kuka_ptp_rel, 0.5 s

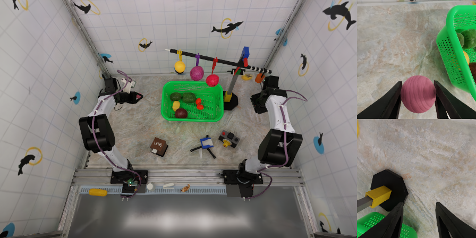R joints -14 87 74 -53 0 60, 347 -393 167, 41 -11 -91, -89 -29 -36, 37. L joints 9 100 73 -28 40 17, 439 270 153, 55 -55 -63, -46 -82 33, 35. Camera -177 1 945, 50 4 -87, 1 -100 -4

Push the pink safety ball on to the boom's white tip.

R: GRIP(35.9)
L: PTP_REL {A1 -1.15, A2 2.86, A3 4.90, A4 9.58, A5 4.08, A6 9.98}
L: GRIP(29.3)
